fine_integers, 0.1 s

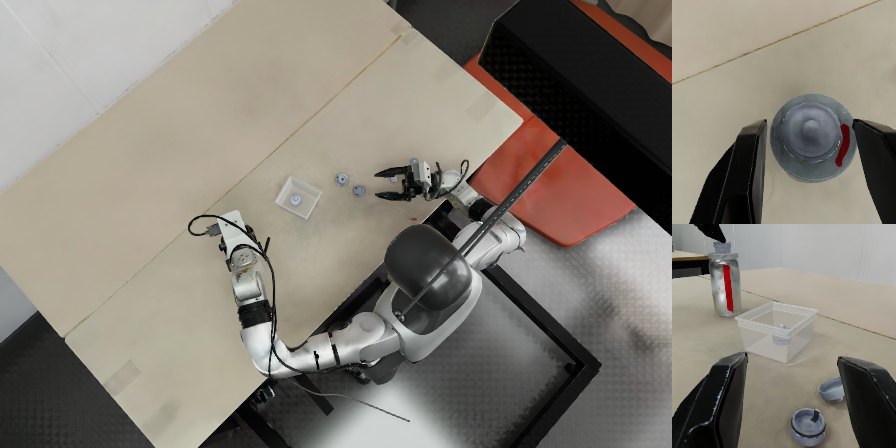R 260 -144 86, 63 77 9, 77 -63 -1, 44. L 381 185 138, 67 -23 -71, -35 -94 -2, 41. Camera -24 255 1392, 21 -19 -96, -67 -74 0
25955,-14387,8628,-16078,-7501,-17500,4357,38134,18527,13806,27553,-5077,11478,4146

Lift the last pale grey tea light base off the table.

25950,-14376,8629,-16062,-7513,-17486,4428,36219,18983,15495,27481,-5085,11412,4250
